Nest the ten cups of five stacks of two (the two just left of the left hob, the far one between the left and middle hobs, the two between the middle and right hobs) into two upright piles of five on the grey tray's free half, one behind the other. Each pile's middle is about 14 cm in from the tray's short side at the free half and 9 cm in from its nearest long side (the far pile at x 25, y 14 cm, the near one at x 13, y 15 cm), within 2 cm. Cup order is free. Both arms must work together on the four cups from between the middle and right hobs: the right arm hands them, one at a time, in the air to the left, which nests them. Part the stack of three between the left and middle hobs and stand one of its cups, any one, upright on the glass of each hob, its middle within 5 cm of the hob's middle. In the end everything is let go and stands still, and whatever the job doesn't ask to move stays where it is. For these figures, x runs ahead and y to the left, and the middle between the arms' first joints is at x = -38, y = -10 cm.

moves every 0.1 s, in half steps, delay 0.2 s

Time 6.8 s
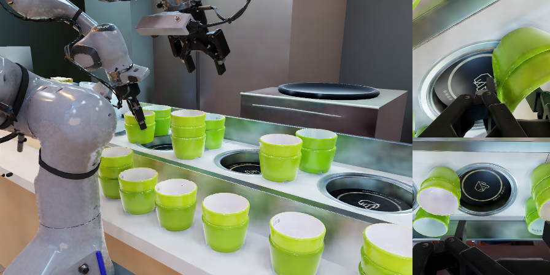C515 R502516462530588538422500562089e398472354 L444567545522592531458480589041e326452521

L509508494
L508504492
L508502492
L505502493
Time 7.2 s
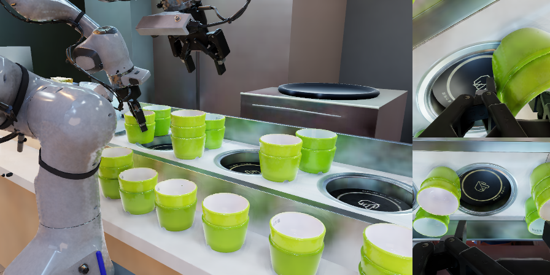C515 R502516462530588538422500562089e398472354 L444569546522592531458480589041e327452522

L501502496
hold
hold
L496502501
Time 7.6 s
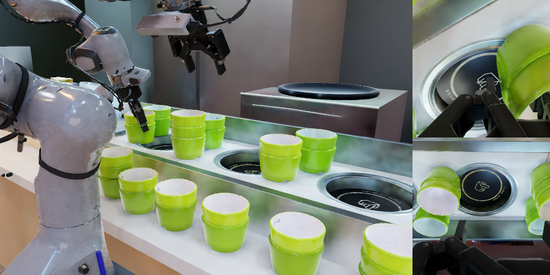C515 R502516462530588538422500562089e398472354 L446569545524592530459481589041e328452522

L496502501
L496502499
hold
hold
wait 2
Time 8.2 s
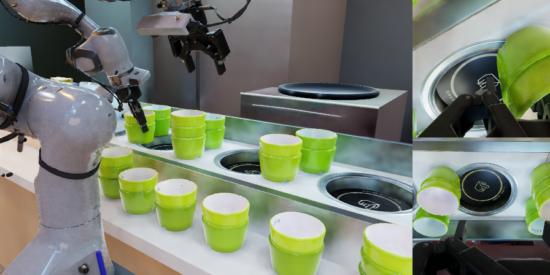C515 R502516462530588538422500562089e398472354 L445569545524592530459482589041e328453522

hold
R512506499500498502460 L500498502500500500460
R522514499498496502460 L500498502500500500460
R537522500499494504460 L500498502500500500464
R549526499499492504465 L500498502500500500473
